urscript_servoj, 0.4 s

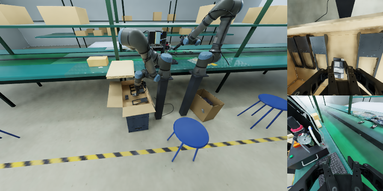R joints -77 -94 -134 -10 127 -37, 470 -77 911, 29 69 -67, 88 -46 -10, 62. L joints 36 -146 -151 23 77 214, 7 526 528, 21 3 -98, -98 -4 -22, 36. Camera -926 608 1254, 77 -13 -63, -17 -99 0
servoj([-1.3362, -1.6442, -2.3431, -0.1795, 2.2159, -0.6374]) # right
rq_move(73) # right
servoj([0.6330, -2.5549, -2.6406, 0.3950, 1.3522, 3.7400]) # left
rq_move(150) # left

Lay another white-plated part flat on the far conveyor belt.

servoj([-1.2888, -1.4675, -2.5445, -0.2016, 2.3549, -0.7767]) # right
rq_move(255) # left
